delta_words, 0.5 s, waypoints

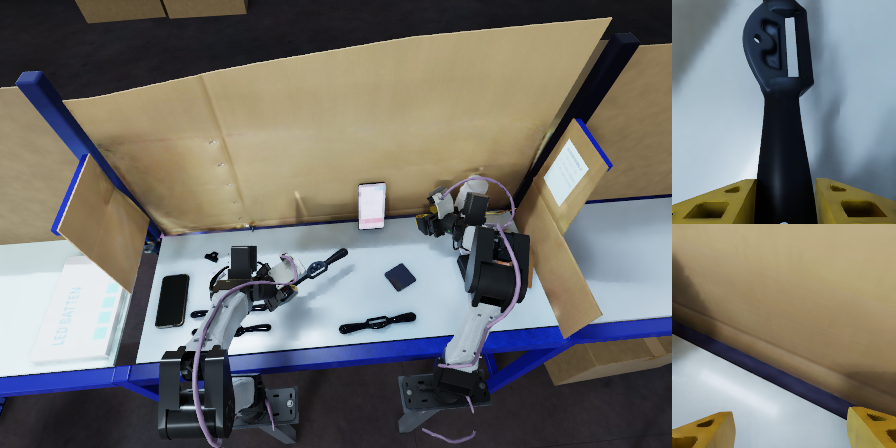R 254 905 656, -48 51 71, 83 1 56, 50. L -137 888 421, 50 75 44, 55 12 -82, 25. Camera 970, -2 82 57, 100 2 0

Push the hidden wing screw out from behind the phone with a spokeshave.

R right 0 close 1 L left 32 up 18 away 168 tipaway 18 cw 23 tipleft 17 close 25
